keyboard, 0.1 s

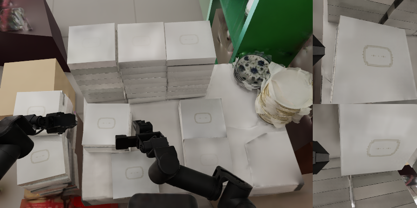R -92 1067 433, -37 64 68, 6 -71 70, 0. L -360 1063 433, 39 85 34, 8 34 -94, 0. Camera 1232, -1 90 44, 100 1 0

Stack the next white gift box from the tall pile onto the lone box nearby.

R> a2 r2 w1 L> a1 w1
